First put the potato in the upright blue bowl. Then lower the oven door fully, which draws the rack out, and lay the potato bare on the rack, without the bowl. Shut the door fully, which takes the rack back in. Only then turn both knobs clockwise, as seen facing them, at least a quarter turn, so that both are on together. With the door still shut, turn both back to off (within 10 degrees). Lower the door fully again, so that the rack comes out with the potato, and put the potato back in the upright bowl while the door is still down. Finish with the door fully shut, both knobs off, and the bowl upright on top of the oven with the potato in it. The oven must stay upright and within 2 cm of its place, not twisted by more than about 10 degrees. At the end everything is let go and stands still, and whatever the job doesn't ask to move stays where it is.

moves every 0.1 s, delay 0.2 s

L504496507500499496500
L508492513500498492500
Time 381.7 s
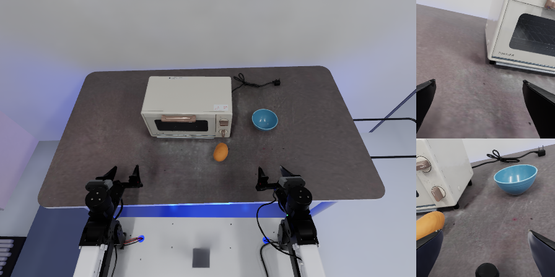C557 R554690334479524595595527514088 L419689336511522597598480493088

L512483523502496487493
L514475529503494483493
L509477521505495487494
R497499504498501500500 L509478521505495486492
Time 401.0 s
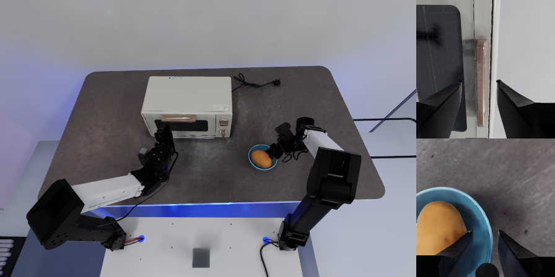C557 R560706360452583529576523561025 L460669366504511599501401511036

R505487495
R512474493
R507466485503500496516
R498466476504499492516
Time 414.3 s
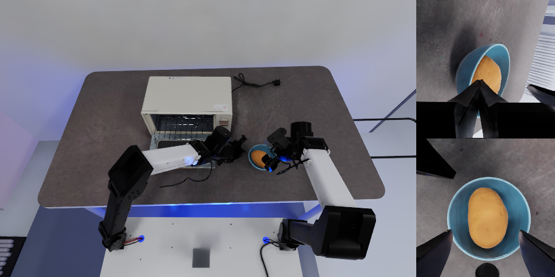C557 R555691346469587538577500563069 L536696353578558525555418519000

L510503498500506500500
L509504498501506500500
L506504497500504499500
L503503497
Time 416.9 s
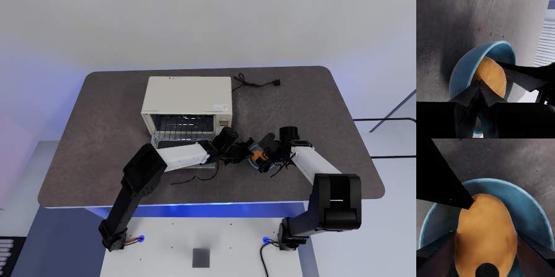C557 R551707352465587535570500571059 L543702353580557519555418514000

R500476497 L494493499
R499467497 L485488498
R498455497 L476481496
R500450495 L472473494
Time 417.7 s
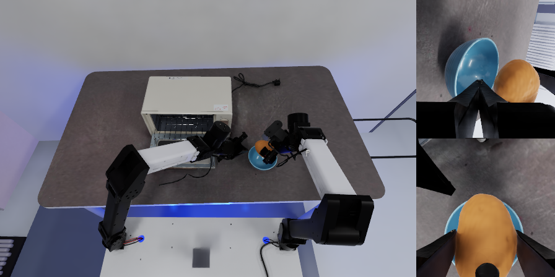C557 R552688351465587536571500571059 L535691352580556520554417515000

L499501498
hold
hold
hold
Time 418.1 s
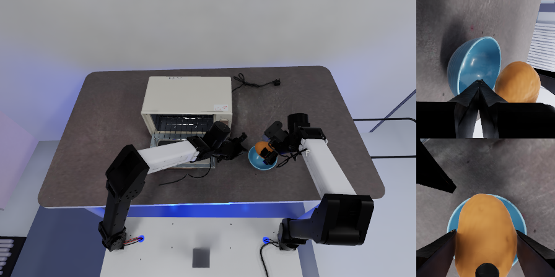C557 R552688351465587535571500571059 L535692352580557519555418515000

hold
hold
hold
L488500498503499504500
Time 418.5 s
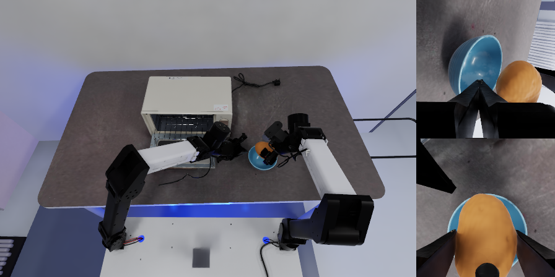C557 R552688350464587535570501571059 L535692352580557519555418515000

L475501497506497508500
L467501498509495511500
L465502499509495512500
L463504498509495513500
L460504497510494513500
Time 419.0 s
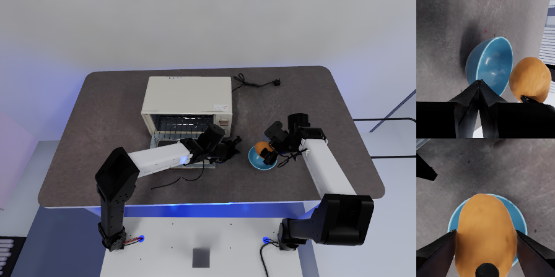C557 R552688350464587535570501571059 L525692350573563526563423510000

L469502499508495510500
R490499503501503500490 L469502499508495510500
R480499505501506500490 L465502497509495512500
R477499507502508500490 L464502497509495513500
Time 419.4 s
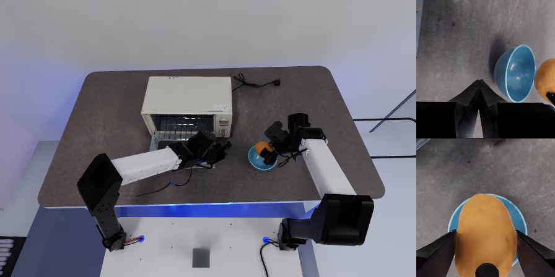C557 R552688351464587535571500571059 L514693348563569536572431507000

R476499508502511500490 L464502497510495512500
R474498509503512500490 L461503496510495513500
R475498510503512501490 L464502497510495512500
R473498511504513501490 L465501498509495512500
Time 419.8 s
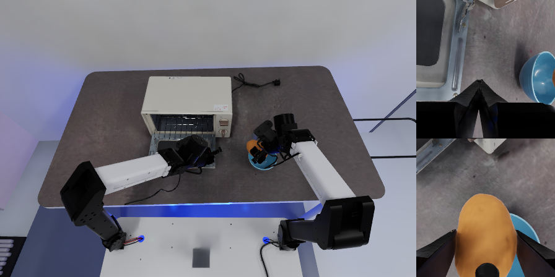C557 R542687352467586539575499566059 L500694347550573546581441504000

R469498512504514501490 L465501497509495512500
R465497512504515501490 L463501497509495512500
R479497510503512501490 L476500498507496508500
R480496512504513501490 L476500498507496508500
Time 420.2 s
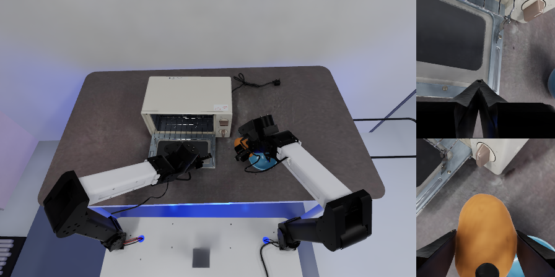C557 R528687355471584546584498555059 L485695345536573558589455503000

R474496513504514500490 L471501497508496510500
R464495513505514501490 L464500497509495512500
R479496510504511501490 L476499498506496508500
R480497511504512501490 L476499498507496508500
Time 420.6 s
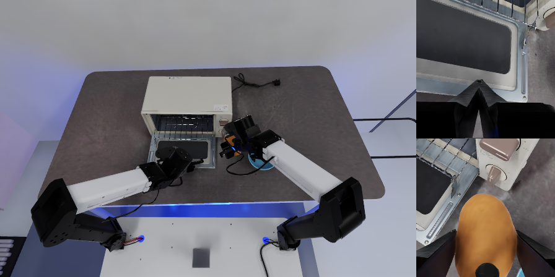C557 R517686357477582552590498544059 L475696344525571566594465503000

R474496513505514500490 L471500497508495510500
R464496512505515500490 L464500497509494512500
R479496510504512500490 L476498499507496508500
R481497510504512500490 L475499498507496508500
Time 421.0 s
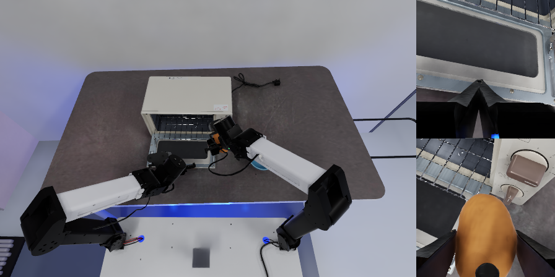C557 R507685360482581556594497535059 L466696343515568571596474505000

R476497511505514500490 L470499497508496509500
R466497511505515500490 L463499497509495511500
R481499507504511500490 L476497499507496508500
R483499508504512500490 L476497499507496508500
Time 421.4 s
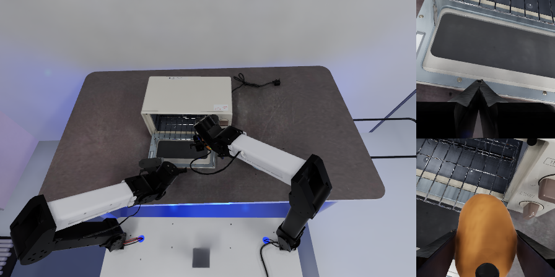C557 R494683363489578562598498521059 L454697341503563578599486507000

R476497511505513500490 L470499498509495509500
R467497511505515500490 L463500497510494511500
R472501515504514499490 L474512499508495508500
R479505521504513498490 L486525501505497504500
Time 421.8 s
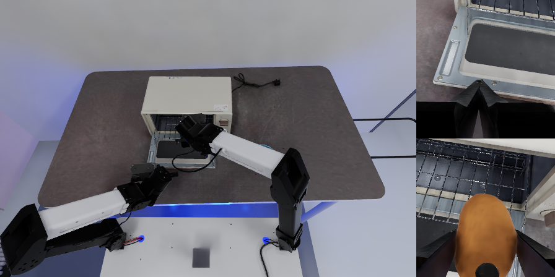C557 R483682366495576565600499509059 L444698339493555583599497511000

R486506521504511498490 L493528501503498501500
R495510526503507498490 L498523508504499499500
R502513533503505498490 L501521514504499498500
R505511526502503498490 L502512512503499498500
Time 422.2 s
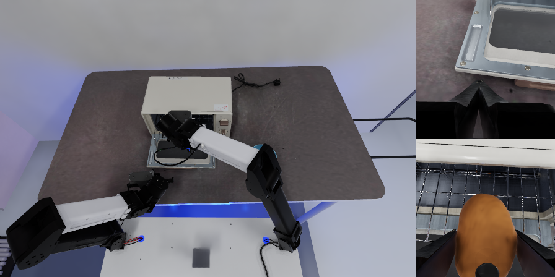C557 R474684373501574567600500499059 L439709339488553584599503513000

R504512518502502498490 L504504515503500497500
R500513513 L502503519
R499511510 L503501514
R501507506 L504498506
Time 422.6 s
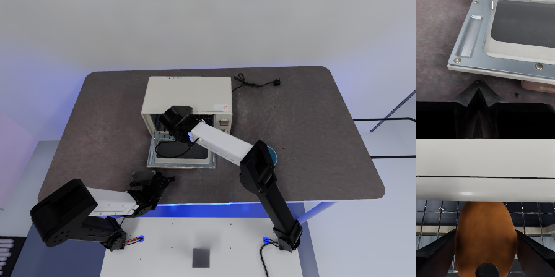C557 R476688380503574568600499496059 L439714345487552584599502514000

R502503504502501499519 L502498502
R502503503501501499519
R502503503501501498515
R502502503
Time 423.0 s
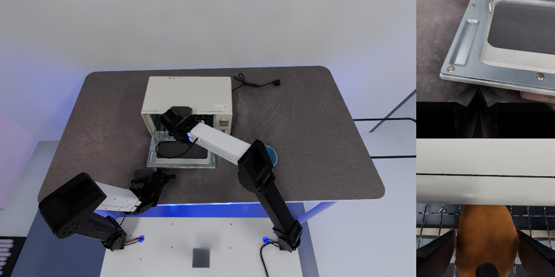C557 R475690381503574568600499497075 L440714346488551585599502513000

R502503502
R502502501
hold
R501493487
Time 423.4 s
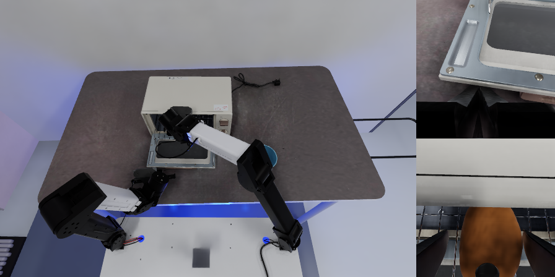C557 R475690382504573568600499496077 L440714346488551585599501513000

R499487474
R501479466
R502475465
R506477468
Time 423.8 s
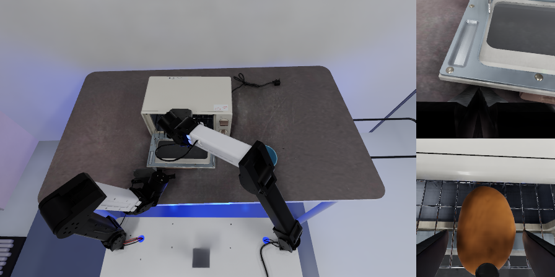C557 R476687375505573568600497497077 L440714346488551585599501513000

R515480472500499501500
R524483474500497501500
R526482476501495501500
R515487485501496502500
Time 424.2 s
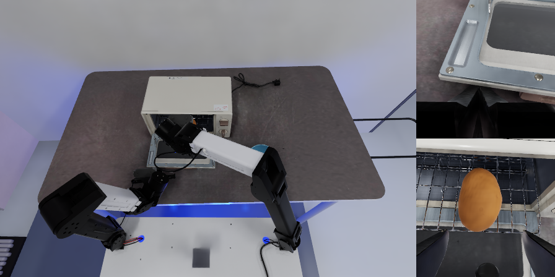C557 R480680364504573568600496498077 L440714346488551585599501513000

R517491488500494502500
R525494486499492502500
R530490485499491502500
R521491490500493502500
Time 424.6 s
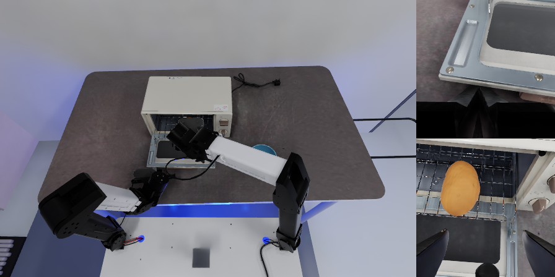C557 R490676357499573568600496505077 L440714346488551585599501513000

R517494491500493501500
R515496491500494501500
R515493492500494502500
R511494493500495502500
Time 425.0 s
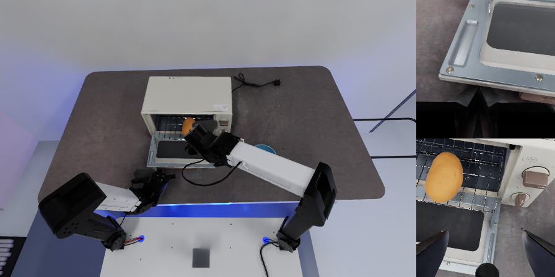C557 R498674354495573568599496511077 L440714346488551585599501513000

R509496494500496502500
R506497495500497502500
R505496496500497502500
R505496497500497502500
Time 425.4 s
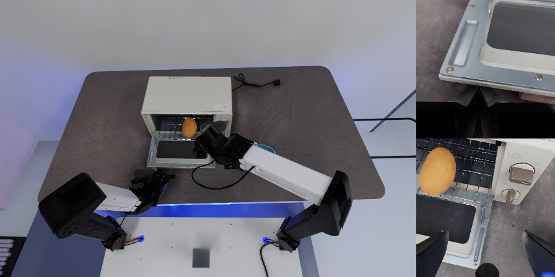C557 R504672351491573568599497516077 L440714346488551585599501513000

R505496496500497502500
R505496496500497502500
R503496497500498502500
R500497498
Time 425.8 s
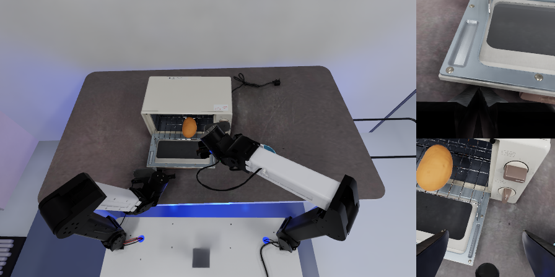C557 R506672351490573568598497518077 L440714346488551585599501513000

R498498499
R498499499
R498498499
R498498499
R499498499
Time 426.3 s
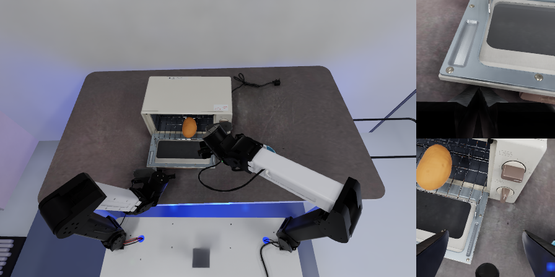C557 R507672350489573568598497519077 L440714346488551585599501513000

hold
hold
hold
hold
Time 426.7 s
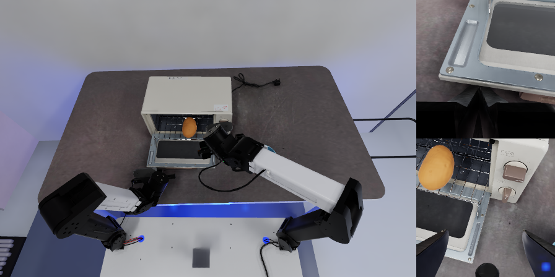C557 R507671350488573567598498520077 L440714346488551585599501513000

R501498502502498496500 L500488500
R502496504504496491500 L500476499
R504494506507495486495 L500468502
R505494507508495484495 L499466504
R504495505506496487500 L498477502497500502500
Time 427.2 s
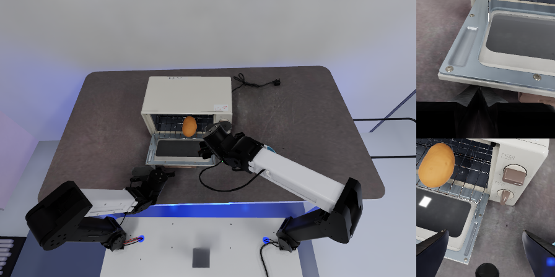C557 R508670351491571570597490523076 L440706347489549586599499514000

R504495506507496487495 L499479505497501503500
R504494506508495486495 L499477509496501503500
R504496506507496488500 L499478509497501503500
R504498506506496487495 L500479513498501503500
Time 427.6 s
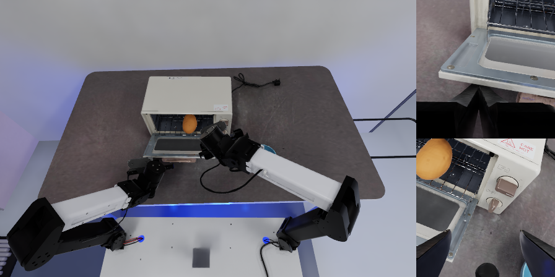C557 R509669353497566575592472528069 L440694350488550586599498515000

R504498506507496486500 L500480517496502503500
R503498505506496487500 L500482516497502502500
R504498505507496487500 L501483518497502502500
R504500506507495486500 L502485522497502503500
